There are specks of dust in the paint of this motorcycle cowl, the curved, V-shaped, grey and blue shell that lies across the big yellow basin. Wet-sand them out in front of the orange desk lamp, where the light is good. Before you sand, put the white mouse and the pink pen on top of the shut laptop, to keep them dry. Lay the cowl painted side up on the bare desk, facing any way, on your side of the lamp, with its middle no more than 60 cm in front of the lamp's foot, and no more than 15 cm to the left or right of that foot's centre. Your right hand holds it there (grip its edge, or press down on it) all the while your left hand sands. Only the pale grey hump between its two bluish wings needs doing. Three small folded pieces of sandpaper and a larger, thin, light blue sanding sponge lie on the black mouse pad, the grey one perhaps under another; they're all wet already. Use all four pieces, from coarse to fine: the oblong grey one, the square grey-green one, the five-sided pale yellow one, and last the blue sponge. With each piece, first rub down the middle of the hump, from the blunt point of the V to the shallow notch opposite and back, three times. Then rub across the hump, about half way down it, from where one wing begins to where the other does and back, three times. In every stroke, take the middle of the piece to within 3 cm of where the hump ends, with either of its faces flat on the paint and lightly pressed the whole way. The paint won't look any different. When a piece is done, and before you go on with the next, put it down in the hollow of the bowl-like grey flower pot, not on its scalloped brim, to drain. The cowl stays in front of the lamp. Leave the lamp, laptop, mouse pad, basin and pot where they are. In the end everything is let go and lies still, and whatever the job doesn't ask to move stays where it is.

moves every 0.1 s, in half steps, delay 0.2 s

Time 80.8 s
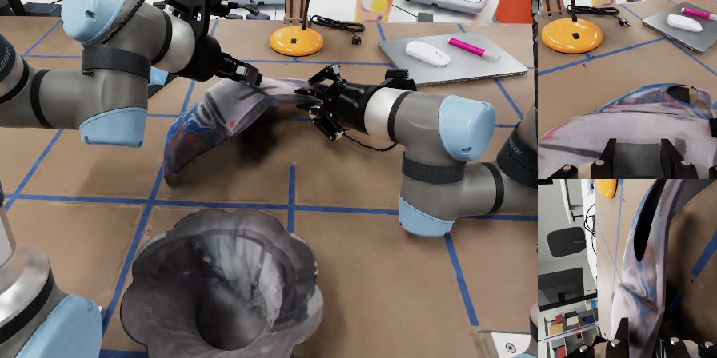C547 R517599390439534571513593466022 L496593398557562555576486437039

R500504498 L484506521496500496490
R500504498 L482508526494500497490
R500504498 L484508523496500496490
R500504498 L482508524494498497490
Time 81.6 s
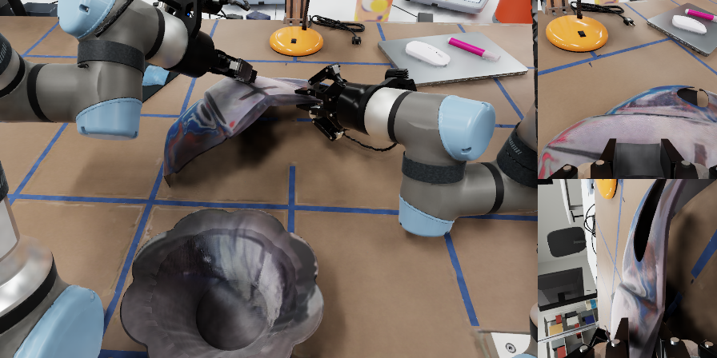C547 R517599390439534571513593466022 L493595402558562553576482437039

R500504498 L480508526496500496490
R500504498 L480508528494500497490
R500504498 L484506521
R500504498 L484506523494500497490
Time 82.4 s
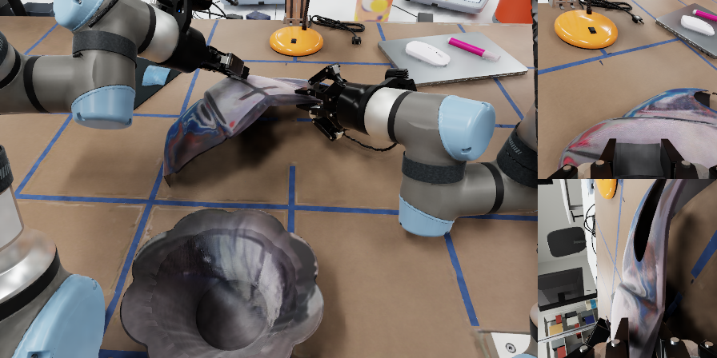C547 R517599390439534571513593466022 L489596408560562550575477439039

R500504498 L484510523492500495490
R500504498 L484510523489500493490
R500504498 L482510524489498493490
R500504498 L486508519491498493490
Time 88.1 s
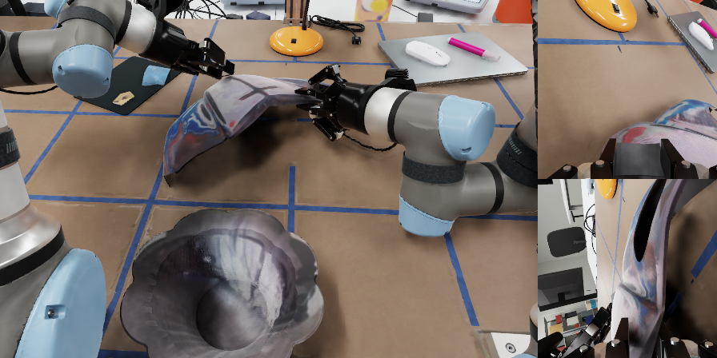C547 R517599390439534571513593466022 L483602417572561532568446451039

R500504498 L514488477513500509490
R500504498 L512490481511500509490
R500504498 L514490479511502509490
R500504498 L516488475513502509490
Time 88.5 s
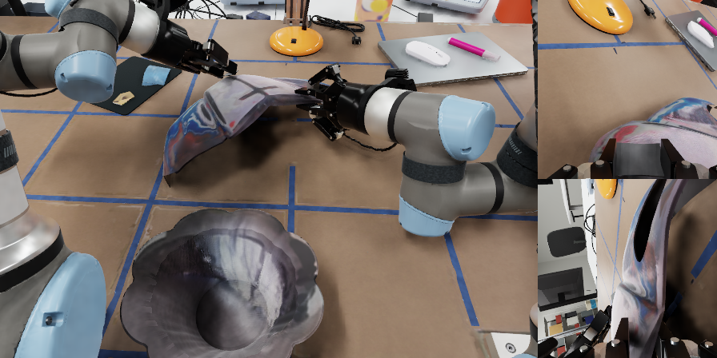C547 R517599390439534571513593466022 L484601416570562536570451448039

R500504498 L518488474513502511490
R500504498 L520486472515502511490
R500504498 L518488472513500509490
R500504498 L516492477511500507490
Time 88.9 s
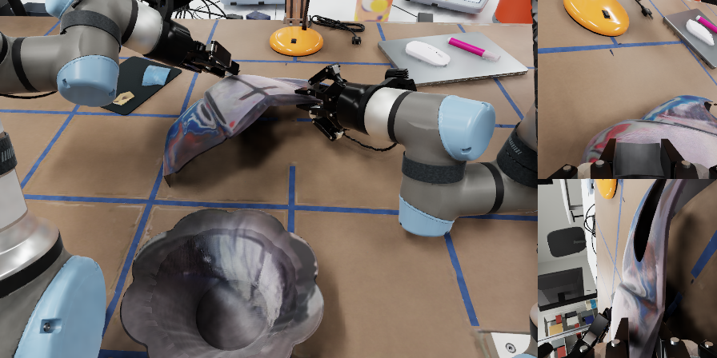C547 R517599390439534571513593466022 L485599414568563538571456446039

R500504498 L518490474513500509490
R500504498 L521488468515500511490
R500504498 L521488468513500509490
R500504498 L520490470511500507490
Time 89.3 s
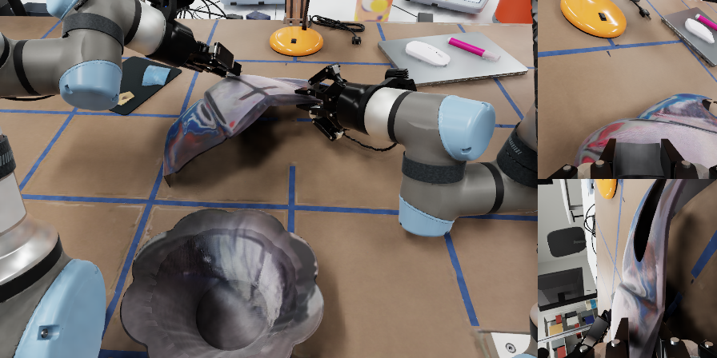C547 R517599390439534571513593466022 L486599412566563541573460444039

R500504498 L520490470511500507490
R500504498 L523488466513502509490
R500504498 L525488464513502509490
R500504498 L529486459515502511490
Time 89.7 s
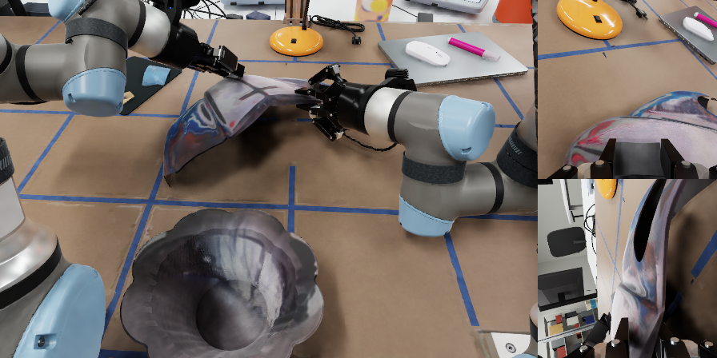C547 R517599390439534571513593466022 L487598410564563543574464443039

R500504498 L527486460513500509490
R500504498 L521490468511500507490
R500504498 L520492470508500505490
R500504498 L521490466511500507490
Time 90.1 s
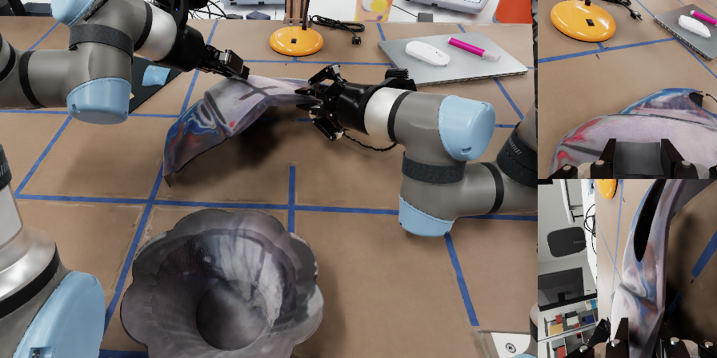C547 R517599390439534571513593466022 L490596407562563546575470441039

R500504498 L523490466509500507490
R500504498 L520492472506500505490
R500504498 L520490470508500505490
R500504498 L520490470508502505490
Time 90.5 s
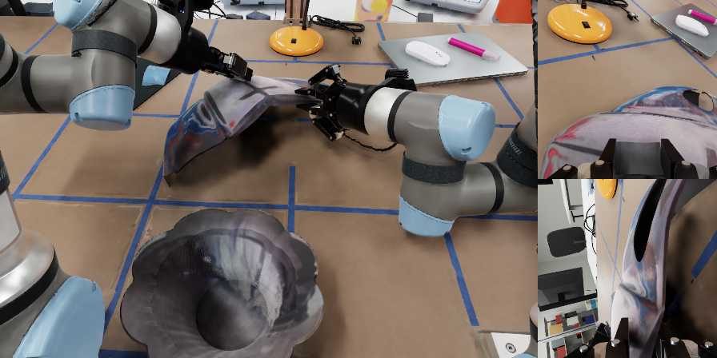C547 R517599390439534571513593466022 L492596404561563549575474440039

R500504498 L520492470508502505490
R500504498 L518492474506502505490
R500504498 L518492474506500503490
R500504498 L518492474
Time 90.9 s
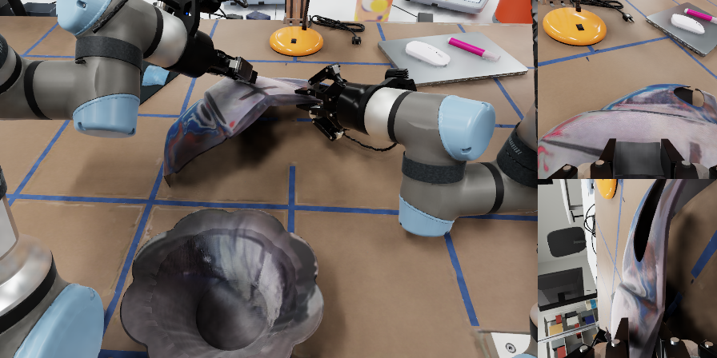C547 R517599390439534571513593466022 L494595400559563551576477439039

R500504498 L518492472504500504490
R500504498 L518492472
R500504498 L514494479
R500504498 L514494479504500502490
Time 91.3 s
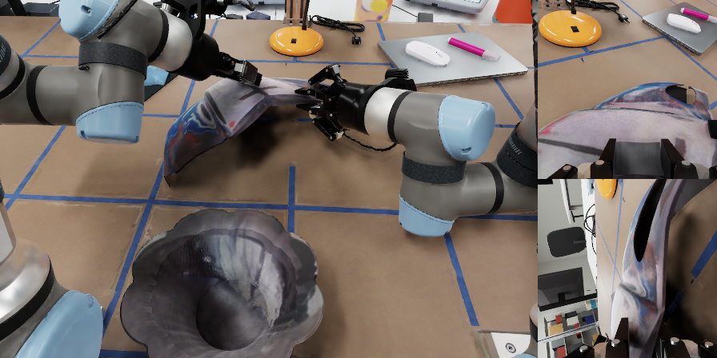C547 R517599390439534571513593466022 L496594397558562552576480438039

R500504498 L514494479
R500504498 L516494477504500504490
R500504498 L516494477
R500504498 L514494477504500504490
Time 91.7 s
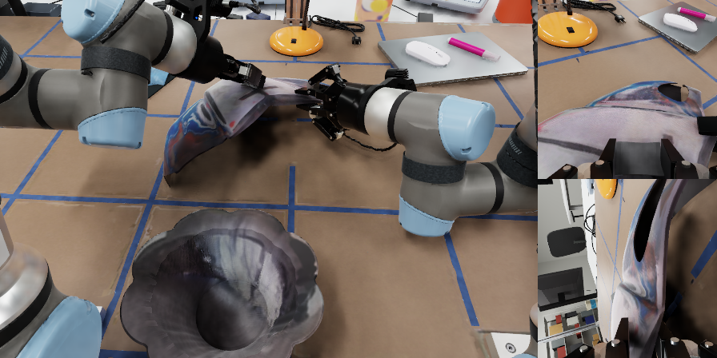C547 R517599390439534571513593466022 L498593395558562553576482438039

R500504498 L514494479506500503490
R500504498 L512494481506500503490
R500504498 L511496483506500503490
R500504498 L511496485506500503490
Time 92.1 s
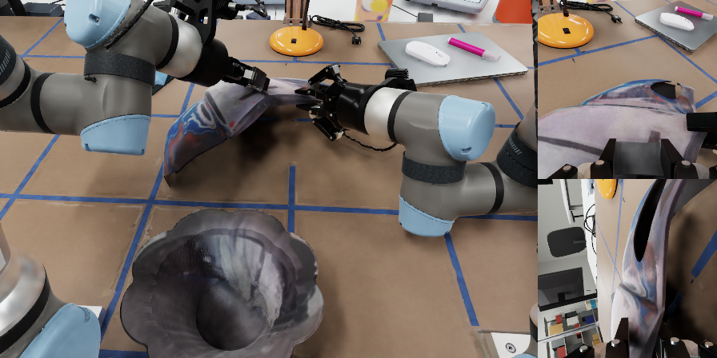C547 R517599390439534571513593466022 L500593392557562554577484438039

R500504498 L511496485506500503490
R500504498 L511498485506502503490
R500504498 L509498487504502504490
R500504498 L507498489504500504490
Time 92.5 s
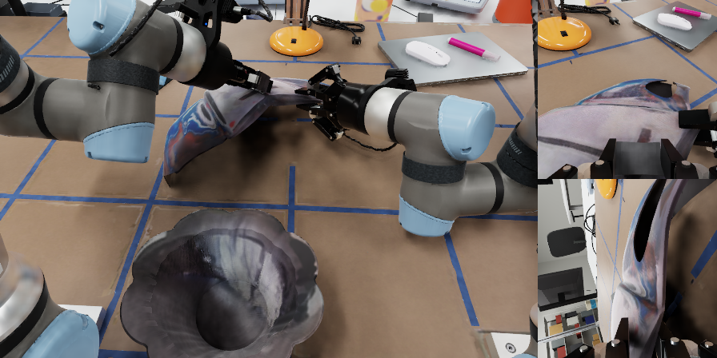C547 R517599390439534571513593466022 L501592390556561556577487437039

R500504498 L507500489
R500504498 L507500489504500504490
R500504498 L507500489
R500504498 L505500492
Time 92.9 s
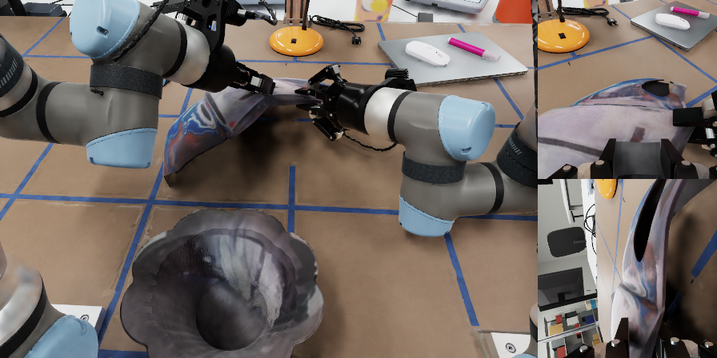C547 R517599390439534571513593466022 L502592389555561557577489437039

R500504498 L505500492502500502490
R500504498 L505500492502500502490
R500504498 L505502492
R500504498 L505502492502500502490
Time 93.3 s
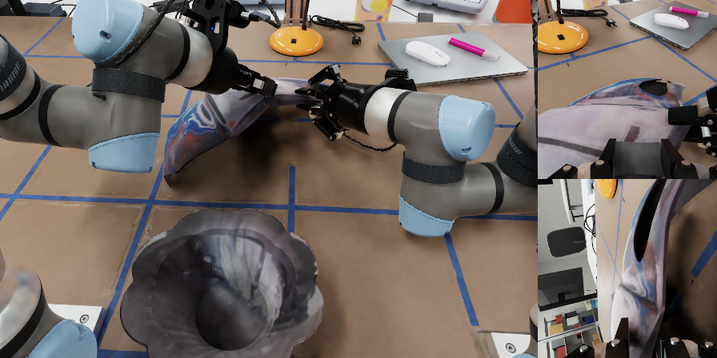C547 R517599390439534571513593466022 L503592388555561558577491437039

R500504498 L505502492502500502490
R500504498 L505502492502500504490
R500504498 L505502492
R500504498 L505502492502500504490
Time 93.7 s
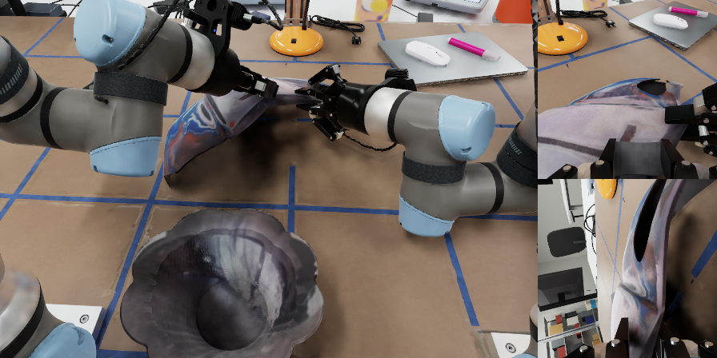C547 R517599390439534571513593466022 L503592387554560558577492437039

R500504498 L503502494
R500504498 L503502494
R500504498 L502502496
R500504498
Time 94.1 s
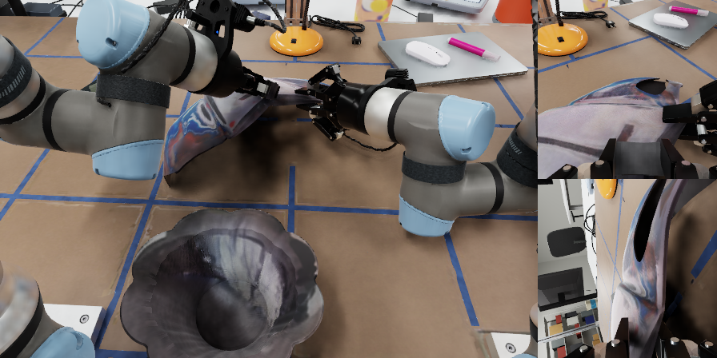C547 R517599390439534571513593466022 L504592386553560559577494437039

R500504498
R500504498
R500504498 L502500498
R500504498
R500504498
R500504498
R500504498
R500504498 L500500500
R500504498
R500504498 L498500502502502500490
R500504498 L497500506504502502490
R500504498 L495500508
R500504498 L491502513
R500504498 L489502515
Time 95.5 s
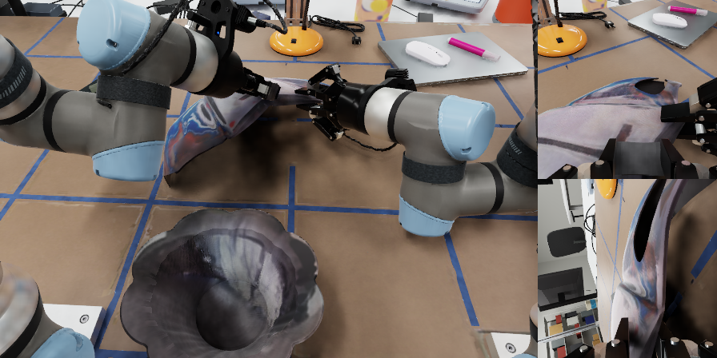C547 R517599390439534571513593466022 L504592386553560559577495436039

R500504498 L489502517
R500504498 L488502519
R500504498 L488502519498498498490
R500504498 L488502519496498498490
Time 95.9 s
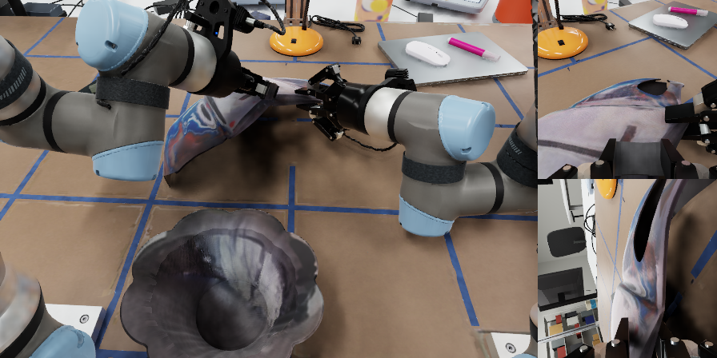C547 R517599390439534571513593466022 L503592387553560560577496436039

R500504498 L488502519494498497490
R500504498 L486502523494498497490
R500504498 L484502523494498497490
R500504498 L486502521494498497490
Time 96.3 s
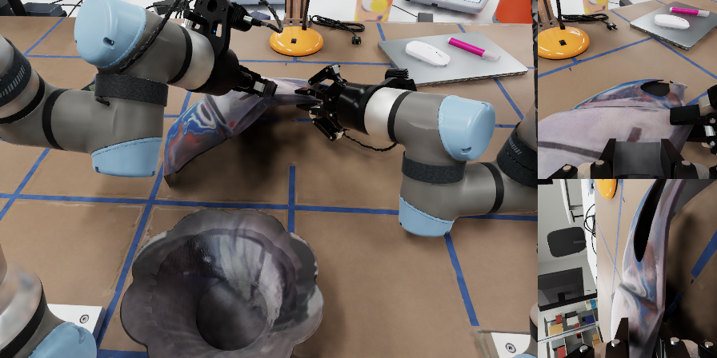C547 R517599390439534571513593466022 L502592389554560559577495436039

R500504498 L486500519494500497490
R500504498 L487500517494500497490
R500504498 L487500517494500497490
R500504498 L487500517
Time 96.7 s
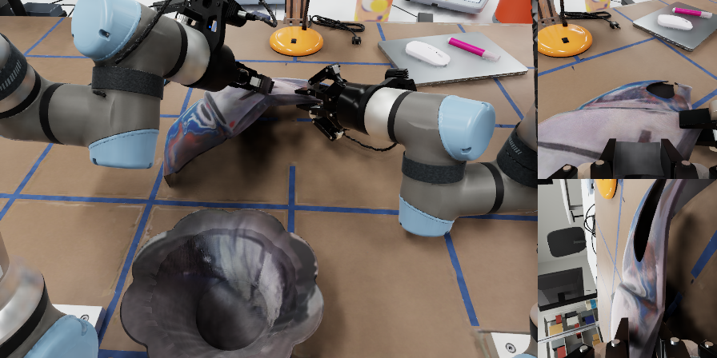C547 R517599390439534571513593466022 L501592391555560558577492436039

R500504498 L487500515
R500504498 L487500515
R500504498 L487500515498498498490
R500504498 L489500515
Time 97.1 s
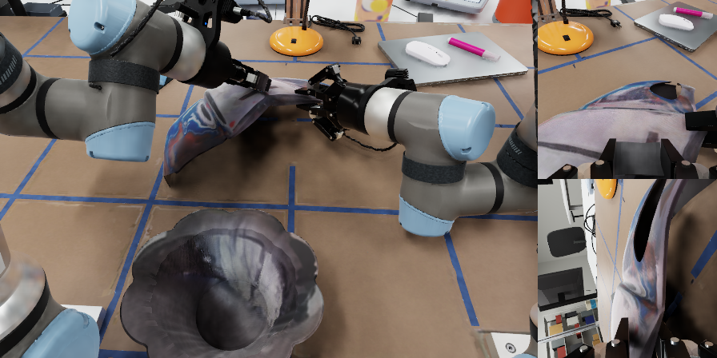C547 R517599390439534571513593466022 L500593392556561557576489436039

R500504498 L489500517
R500504498 L489502517498500498490
R500504498 L489504517
R500504498 L489504515
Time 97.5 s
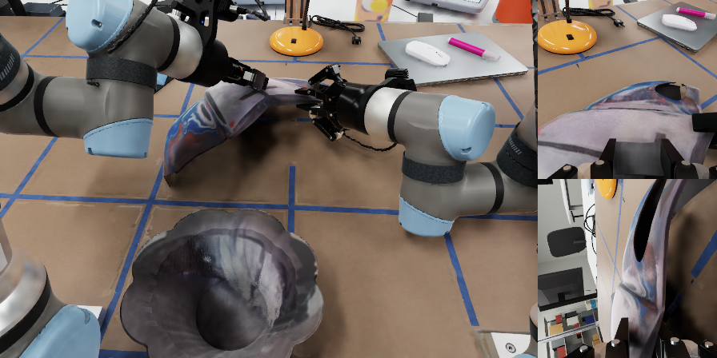C547 R517599390439534571513593466022 L499593394556561556577488437039

R500504498 L489506515498500498490
R500504498 L489506515
R500504498 L489506515
R500504498 L489506515
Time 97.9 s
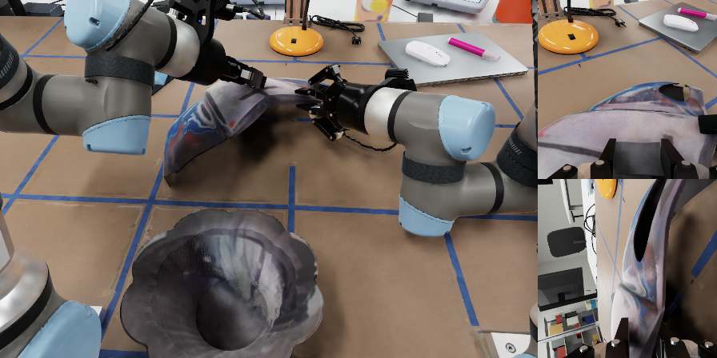C547 R517599390439534571513593466022 L498593395556561556576487437039

R500504498 L489504515496500500490
R500504498 L487504515
R500504498 L487504517
R500504498 L487504517496498498490
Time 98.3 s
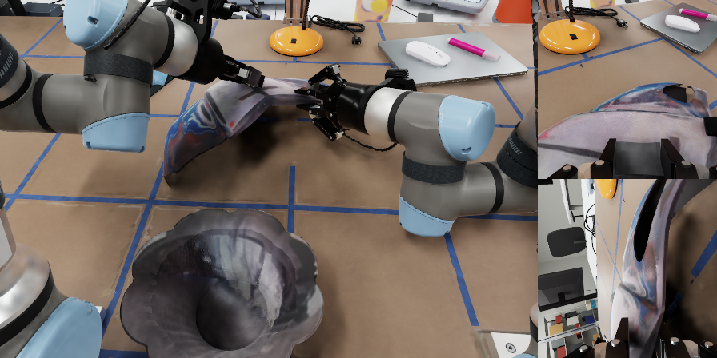C547 R517599390439534571513593466022 L497594397557561555576486437039

R500504498 L485504517
R500504498 L486504519
R500504498 L486504519496498498490
R500504498 L484504521496500498490
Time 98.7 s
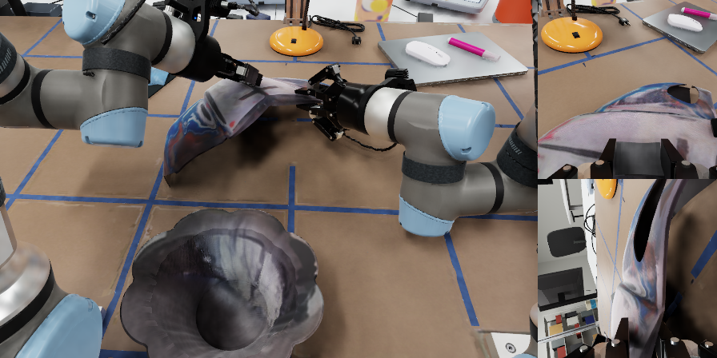C547 R517599390439534571513593466022 L496594398557562555576485437039

R500504498 L482504526494500497490
R500504498 L484504523
R500504498 L482504524
R500504498 L482504526496500496490
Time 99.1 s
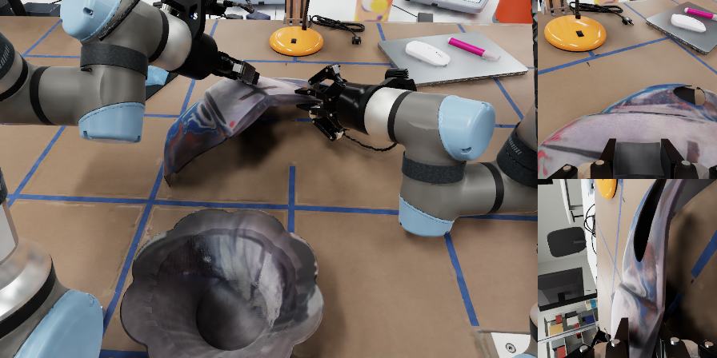C547 R517599390439534571513593466022 L494594401557562554576483438039

R500504498 L480506526
R500504498 L482506524496500496490
R500504498 L482506526496500496490
R500504498 L482506526494500497490
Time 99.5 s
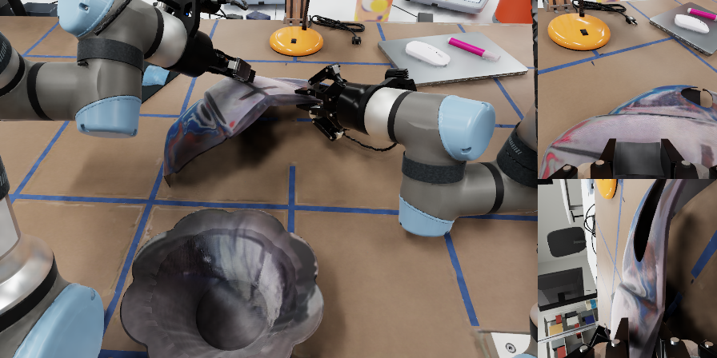C547 R517599390439534571513593466022 L492595403558562552576481438039

R500504498 L482508528494500497490
R500504498 L484506523
R500504498 L484506523494498497490
R500504498 L484508523494498497490
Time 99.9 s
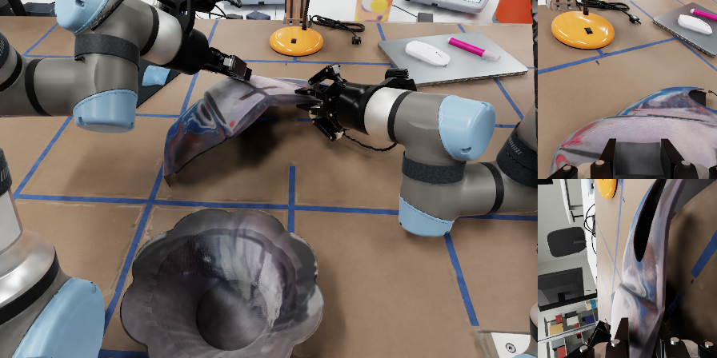C547 R517599390439534571513593466022 L491596406559562551576479438039

R500504498 L484508523494498497490
R500504498 L482510526492500495490
R500504498 L480512526492500495490
R500504498 L482512524492500495490
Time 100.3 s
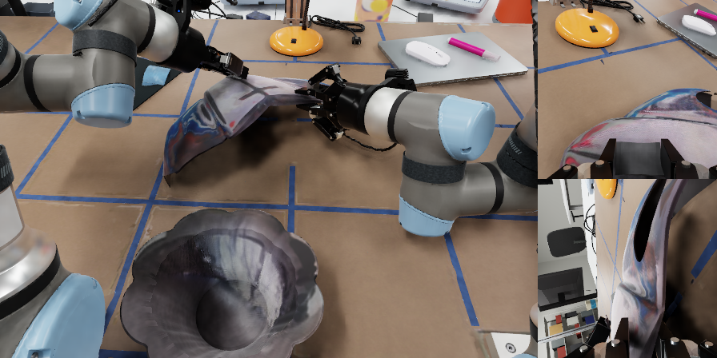C547 R517599390439534571513593466022 L489597409560563549576476439039

R500504498 L482512524491500493490
R500504498 L482512524489498493490
R500504498 L484510519490498495490
R500504498 L484512521487498493490
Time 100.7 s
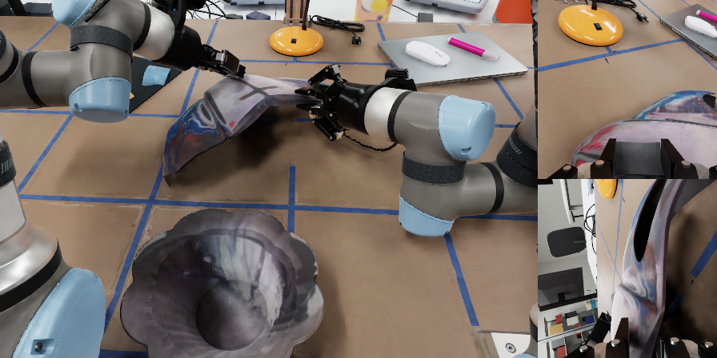C547 R517599390439534571513593466022 L487598411562563547575472440039

R500504498 L484512521487498491490
R500504498 L485510517489500493490
R500504498 L485510517487500493490
R500504498 L482512520487500493490
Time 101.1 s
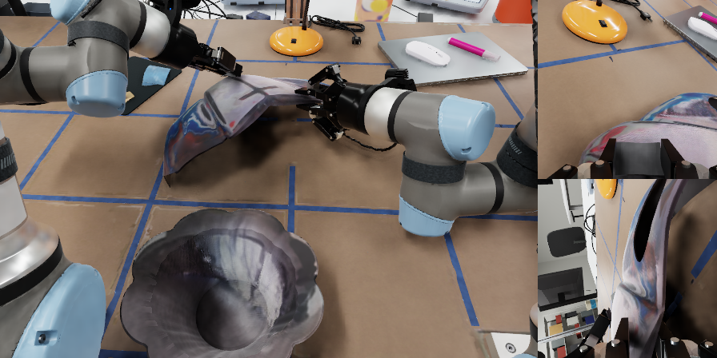C547 R517599390439534571513593466022 L486599413564563545574467441039

R500504498 L485510517489500493490
R500504498 L485510517487498493490
R500504498 L487510517487498493490
R500504498 L487510515487498493490
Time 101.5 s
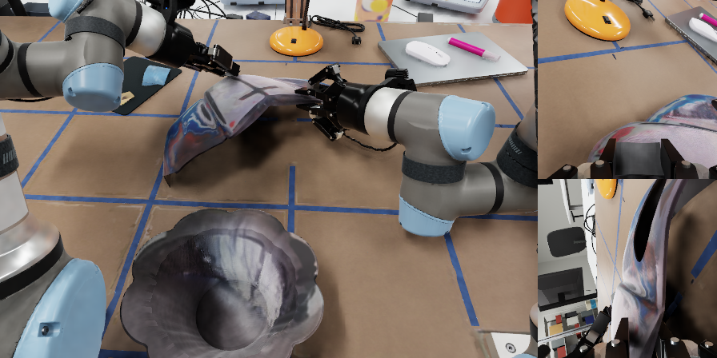C547 R517599390439534571513593466022 L485600415566563542573462443039

R500504498 L489508513492500495490
R500504498 L489508511492500495490
R500504498 L491508511492500495490
R500504498 L491508511492500495490
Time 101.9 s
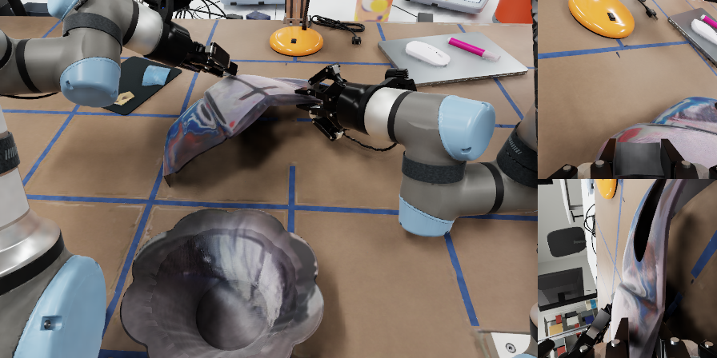C547 R517599390439534571513593466022 L483601417567563539572457445039

R500504498 L491508511492500495490
R500504498 L491508511494500497490
R500504498 L493506509
R500504498 L493506509496498498490
